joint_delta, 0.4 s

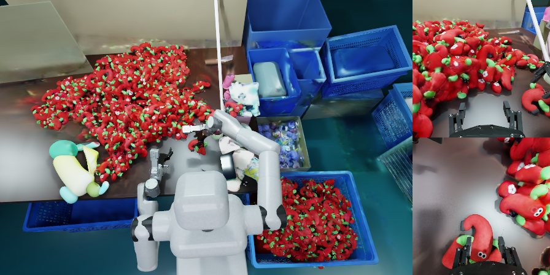R joints 79 12 -104 -54 42 19 45, 530 29 64, 9 48 -88, 99 4 12, 48. L joints 22 10 -2 -120 -9 25 -6, 457 217 120, 94 -15 -30, -15 -99 2, 70. Camera -116 -7 1332, 46 -2 -89, -8 -100 -2

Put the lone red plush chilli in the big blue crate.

R474464497549498487490501
